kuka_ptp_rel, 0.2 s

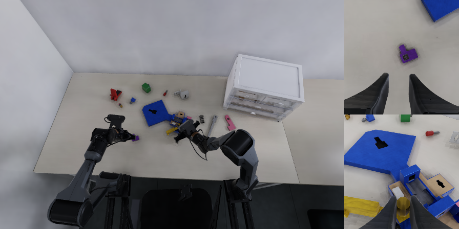R joints 38 111 -34 7 -44 -2, 315 -7 70, 67 55 -49, 64 -77 0, 13. L joints -8 58 -35 -1 48 3, 214 275 164, 38 -4 -92, -12 -99 -1, 21. Camera -93 13 992, 46 2 -89, 3 -100 -1

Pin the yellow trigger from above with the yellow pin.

R: PTP_REL {A1 0.04, A2 1.12, A3 0.02, A4 -0.09, A5 -1.10, A6 0.18}
R: GRIP(0.0)
L: GRIP(20.8)
